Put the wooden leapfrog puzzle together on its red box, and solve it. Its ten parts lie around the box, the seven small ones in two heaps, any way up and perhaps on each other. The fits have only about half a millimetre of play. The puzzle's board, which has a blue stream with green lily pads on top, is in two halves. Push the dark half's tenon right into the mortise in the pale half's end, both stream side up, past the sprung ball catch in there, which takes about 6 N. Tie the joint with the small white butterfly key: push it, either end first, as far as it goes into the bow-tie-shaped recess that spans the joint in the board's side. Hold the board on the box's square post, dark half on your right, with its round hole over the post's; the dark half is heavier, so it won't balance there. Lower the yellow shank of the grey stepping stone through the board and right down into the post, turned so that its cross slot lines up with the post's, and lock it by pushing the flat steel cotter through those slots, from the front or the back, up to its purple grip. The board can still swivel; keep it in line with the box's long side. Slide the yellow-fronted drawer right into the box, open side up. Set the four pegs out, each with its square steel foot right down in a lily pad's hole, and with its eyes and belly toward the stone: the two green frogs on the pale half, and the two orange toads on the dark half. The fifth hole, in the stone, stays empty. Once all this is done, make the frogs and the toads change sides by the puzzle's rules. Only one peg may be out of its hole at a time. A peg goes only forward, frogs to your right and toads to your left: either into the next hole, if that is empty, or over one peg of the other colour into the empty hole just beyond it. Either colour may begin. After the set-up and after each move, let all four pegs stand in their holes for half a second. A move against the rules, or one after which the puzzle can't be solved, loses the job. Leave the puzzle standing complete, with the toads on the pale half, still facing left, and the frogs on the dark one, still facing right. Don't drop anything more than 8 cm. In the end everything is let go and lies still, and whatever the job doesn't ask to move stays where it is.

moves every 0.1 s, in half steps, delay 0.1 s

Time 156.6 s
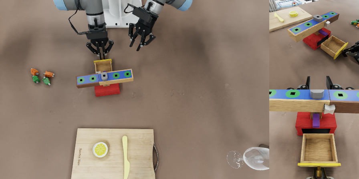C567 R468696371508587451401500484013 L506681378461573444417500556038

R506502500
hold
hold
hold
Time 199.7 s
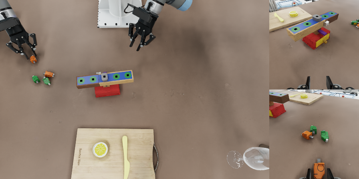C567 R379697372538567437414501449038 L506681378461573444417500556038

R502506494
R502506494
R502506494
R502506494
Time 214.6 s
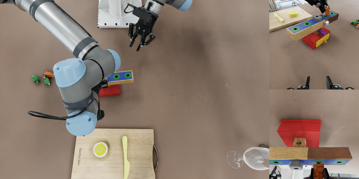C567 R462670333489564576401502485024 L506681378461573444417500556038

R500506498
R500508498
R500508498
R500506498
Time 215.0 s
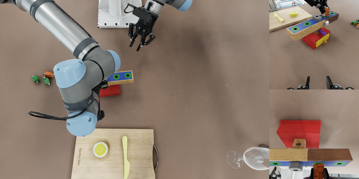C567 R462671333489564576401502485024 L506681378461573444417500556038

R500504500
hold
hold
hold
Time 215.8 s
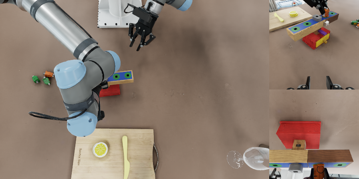C567 R463671333490564576401501485024 L506681378461573444417500556038

R500500500500500500517
hold
hold
hold
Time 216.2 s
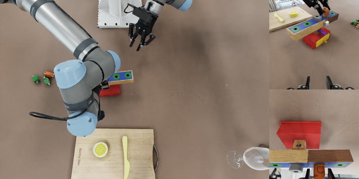C567 R463671333490564576401502485041 L506681378461573444417500556038

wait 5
R500492490
R503482478
R503476476
R505470474
R503470478
R503472484
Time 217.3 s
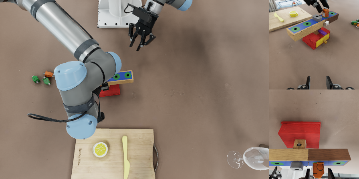C567 R463670331489564576401501485041 L506681378461573444417500556038

R503456488
R502438490
R502404494
R502376494
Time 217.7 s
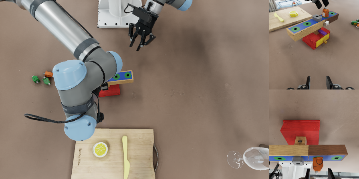C567 R463665330489564576401501485041 L506681378461573444417500556038

R502394496
R500422496
R498454498
R500474496
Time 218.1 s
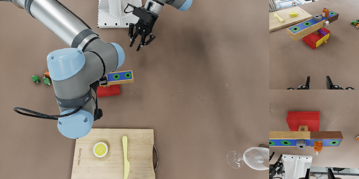C567 R463653329489564576401501485041 L506681378461573444417500556038

R500486496
R500492496
R500494496
R502496498
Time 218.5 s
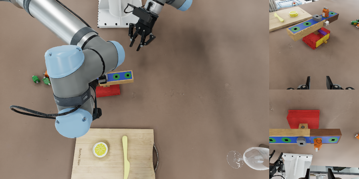C567 R463651329489564576401501485041 L506681378461573444417500556038

hold
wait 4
R494508500
R476524499496496498500
R450548500490490496500
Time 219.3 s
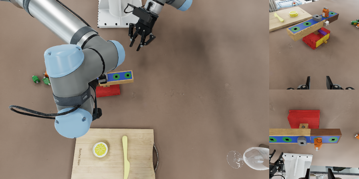C567 R463651329490565576401502485041 L506681378461573444417500556038

R418574502482484493500
R390592507476478491500
R369602514470474489500
R357600524467472487500
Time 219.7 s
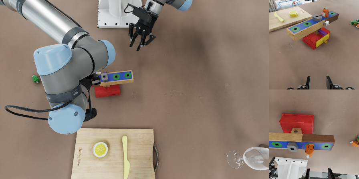C567 R455658328487570571402503479041 L506681378461573444417500556038

R352592532463472486500
R356576538463474486500
R370558542465476486500
R390538541471480487500
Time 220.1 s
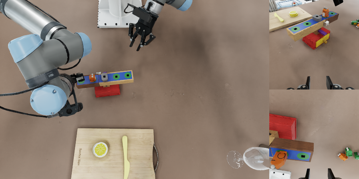C567 R438669331484580558406505467041 L506681378461573444417500556038

R418524534476486491500
R447514524484490493500
R469508517492494496500
R482506509
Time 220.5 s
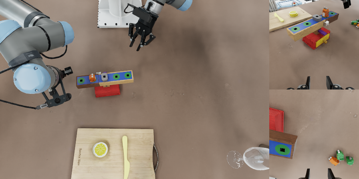C567 R427672335484587547408505460041 L506681378461573444417500556038

R490504506
R494504504
R496504504
R496504504
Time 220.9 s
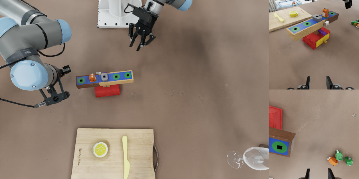C567 R426672336485587546409506459041 L506681378461573444417500556038

R498502502
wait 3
R494506500498500500500
R478518499494498498500
R454538498488496495500
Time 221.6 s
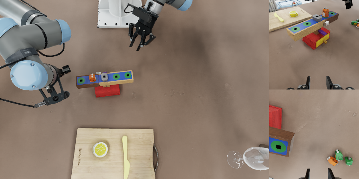C567 R425673336484587546409506459041 L506681378461573444417500556038

R426556499480492491500
R402570502475488487500
R382576507469486485500
R371572514463484480500
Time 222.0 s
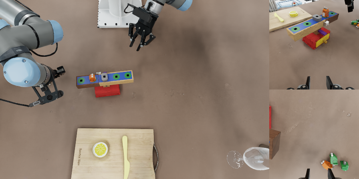C567 R418679336486591540410505456041 L506681378461573444417500556038

R367562522461484478500
R371546528459486476500
R382528533461488476500
R398512534465490476500
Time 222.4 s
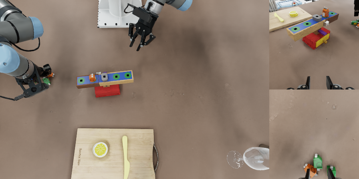C567 R400688338493597522414505449041 L506681378461573444417500556038

R418500532471492481500
R441494525479494485500
R463494518484496489500
R479494511490498494500
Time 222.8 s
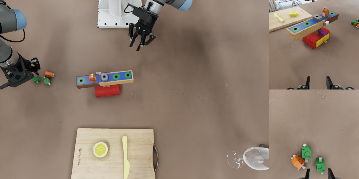C567 R391689342499599512416506445041 L506681378461573444417500556038

R490496506494500496500
R496498502
hold
hold
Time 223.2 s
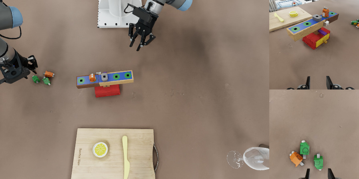C567 R389688343501600509417506445041 L506681378461573444417500556038

hold
hold
hold
R502508498
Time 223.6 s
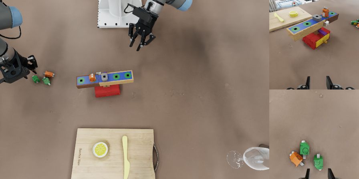C567 R389688343502600508417506445041 L506681378461573444417500556038

R502518500
R500526500500498502500
R500526500
R500526500
R500526500
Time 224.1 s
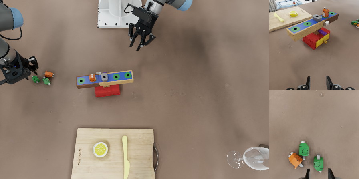C567 R389691343501600508417506444041 L506681378461573444417500556038

R500526500
R500524500
R500520500
R500518500
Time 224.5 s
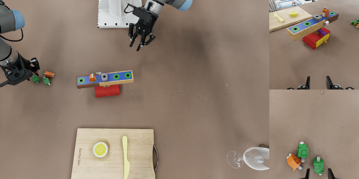C567 R389693343501600508417505444041 L506681378461573444417500556038

R500518500
R500518500
R500514500
R500512500
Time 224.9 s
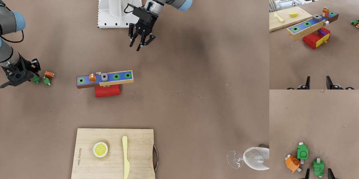C567 R389695343501600508417505444041 L506681378461573444417500556038

R500512500
R500512500
R500512500
R500512500
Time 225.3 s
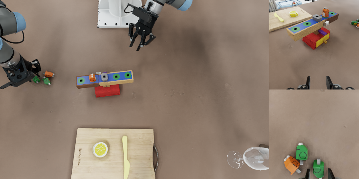C567 R389697343501600508417505444041 L506681378461573444417500556038

R500510502
R500510502
R500510502
R500510500
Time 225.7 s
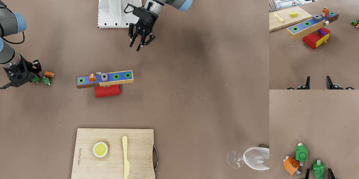C567 R389698343501600508417505444041 L506681378461573444417500556038

R500510500
R500510500
R500510500
R500510500
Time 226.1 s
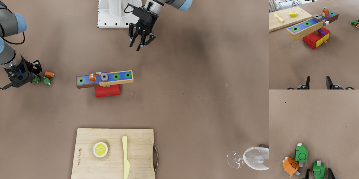C567 R389699343501600508417505444041 L506681378461573444417500556038

R500510500
R500508500
R500506500
R500504500
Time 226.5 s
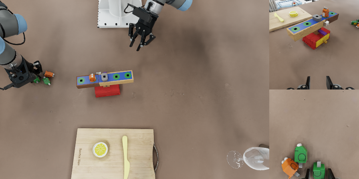C567 R389700343501600508417505444041 L506681378461573444417500556038

hold
hold
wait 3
R500500500500500500460
R500500500500500500460
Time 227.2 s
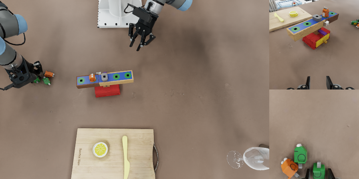C567 R389700343501600508417505444041 L506681378461573444417500556038

R500500500500500500460
hold
R500500500500500500469
R500500500500500500476
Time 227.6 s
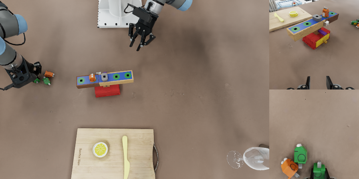C567 R389700343501600508417505444024 L506681378461573444417500556038

R500500500500500500476
R500500500500500500476
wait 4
R500470500
R500440500
R500440500
R498452500
R498470500
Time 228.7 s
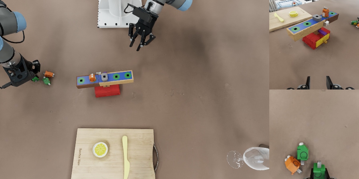C567 R389695343501600508417505444024 L506681378461573444417500556038

R498484500
R498492500
R498496500
hold
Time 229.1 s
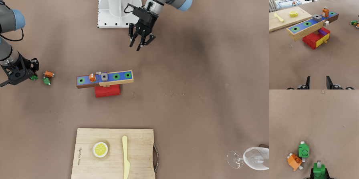C567 R389693343501600508417505444024 L506681378461573444417500556038

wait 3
R496502494498508502490
R483504481498526502490
R466508462496550504490
R446512444494572506490
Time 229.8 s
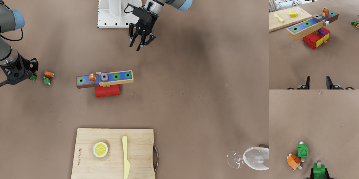C567 R388693343501600508415505447024 L506681378461573444417500556038

R435514433492588506490
R435512433492590506490
R444510444494576504490
R462506460496552504490
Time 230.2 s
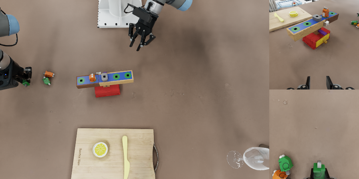C567 R381694336500600505403502478024 L506681378461573444417500556038

R477504475498532502490
R489502485498516502490
R494502492498508500490
R498502496
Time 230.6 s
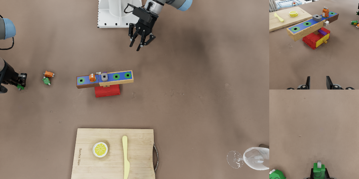C567 R378695332500600503400500495024 L506681378461573444417500556038

hold
hold
hold
hold
